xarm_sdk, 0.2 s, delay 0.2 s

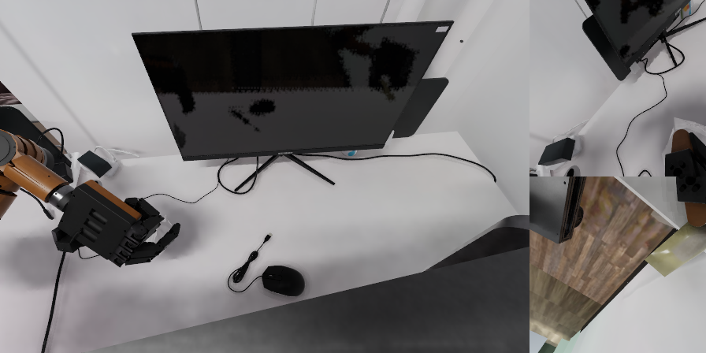R 74 -653 15, -33 -9 -94, 17 97 -16, 29, tips -94 -79 144, -93 -109 144, -66 -123 145, -37 -90 43, -19 -109 34. L 419 217 126, 66 -25 -71, -34 -94 2, 81, tips -93 67 154, -125 152 154, -100 170 150, -37 91 42, -19 109 35. Base. Head -12 55. Camera 96 -13 705, 56 -12 -82, -21 -98 0
right.set_servo_cartesian([74.0, -652.6, 15.1, -170.5, -17.8, 167.1])
right.set_gripper_position(167)
right.move_thumb(-93.6, -78.6, 143.9)
right.move_index(-92.7, -108.7, 143.8)
right.move_middle(-65.6, -122.6, 144.5)
right.move_ring(-37.2, -90.3, 43.0)
right.move_little(-19.2, -109.1, 34.1)
left.set_servo_cartesian([419.2, 216.8, 126.3, 178.4, -44.6, -18.8])
left.set_gripper_position(455)
left.move_thumb(-93.3, 67.4, 154.4)
left.move_index(-124.7, 151.6, 153.6)
left.move_middle(-100.1, 170.4, 150.5)
left.move_ring(-37.3, 90.8, 41.9)
left.move_little(-18.5, 109.2, 35.1)
base.move(0.0, 0.0, 0.0)
head.move(-12.0, 55.0)

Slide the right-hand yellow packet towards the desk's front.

right.set_servo_cartesian([70.5, -652.6, 20.5, -170.5, -17.8, 167.1])
right.set_gripper_position(163)
right.move_index(-92.8, -108.6, 143.4)
right.move_middle(-65.8, -122.9, 144.6)
right.move_ring(-37.2, -90.4, 43.2)
right.move_little(-19.3, -109.2, 34.1)
left.set_servo_cartesian([419.3, 216.8, 126.2, 178.4, -44.5, -18.7])
left.set_gripper_position(451)
left.move_thumb(-93.1, 67.4, 154.4)
left.move_ring(-37.5, 91.0, 41.7)
left.move_little(-18.7, 109.4, 34.8)
head.move(-11.9, 54.9)
